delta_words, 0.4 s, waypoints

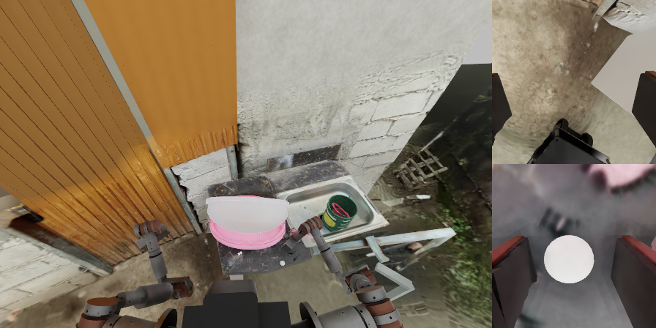R 224 1260 543, -16 98 14, 69 1 72, 44. L -514 1151 526, -3 96 26, 75 -15 65, 72. Camera 1275, -2 72 70, 100 3 0

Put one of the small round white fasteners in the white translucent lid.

R right 1 away 2 tipaway 0 close 29
